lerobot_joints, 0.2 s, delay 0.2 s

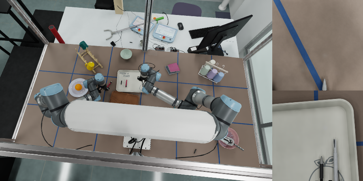R joints 36 -34 70 -87 114 64, 537 -23 91, 0 0 -100, -2 -100 0, 20. L joints -41 -101 -94 -113 -117 -213, 444 389 16, 0 0 -100, 46 89 0, 26. Camera -146 8 1650, 35 2 -94, 8 -100 1
{"right_j1.pos": 35.6, "right_j2.pos": -33.9, "right_j3.pos": 69.9, "right_j4.pos": -87.1, "right_j5.pos": 113.6, "right_j6.pos": 64.4, "right_grip.pos": 22, "left_j1.pos": -40.6, "left_j2.pos": -101.0, "left_j3.pos": -94.5, "left_j4.pos": -112.7, "left_j5.pos": -117.4, "left_j6.pos": -212.6, "left_grip.pos": 30}

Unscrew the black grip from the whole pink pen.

{"right_j1.pos": 35.7, "right_j2.pos": -34.0, "right_j3.pos": 69.9, "right_j4.pos": -87.1, "right_j5.pos": 113.6, "right_j6.pos": 64.4, "right_grip.pos": 22, "left_j1.pos": -40.6, "left_j2.pos": -101.0, "left_j3.pos": -94.5, "left_j4.pos": -112.7, "left_j5.pos": -117.4, "left_j6.pos": -212.6, "left_grip.pos": 0}
